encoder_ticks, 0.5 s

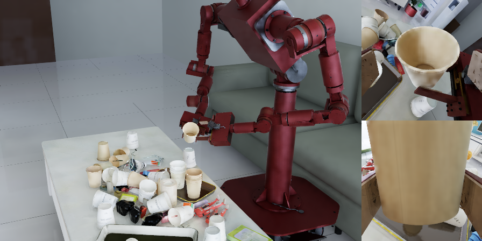R joints -53 72 36 -87 14 -1 -19, 298 -8 216, 58 75 -31, 81 -54 23, 55. L joints 68 88 -46 -91 -13 0 -16, 278 70 272, 68 -70 -22, -45 -64 63, 74. Camera 964 1673 955, -33 -88 -34, -94 35 0
1442,2870,2463,1055,2202,2038,1829,55,2820,3046,1525,1007,1900,2049,1864,74

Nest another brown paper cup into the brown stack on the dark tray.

1442,2870,2463,1055,2202,2038,1829,54,2769,3120,1518,1080,1922,2053,1873,74
